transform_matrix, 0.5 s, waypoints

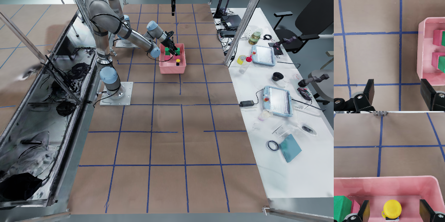R 515 -46 173, 66 1 -75, 0 -100 0, 71. L 485 277 335, 0 0 -100, 0 -100 0, 65. Camera 429 -1117 1012, 0 49 -87, 100 0 0
right matrix: 0.753 0.004 0.658 0.515 0.001 -1.000 0.005 -0.046 0.658 -0.003 -0.753 0.173; gripper: 0.071
left matrix: 1.000 0.000 -0.001 0.485 0.000 -1.000 0.001 0.277 -0.001 -0.001 -1.000 0.335; gripper: 0.065

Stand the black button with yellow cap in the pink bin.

done
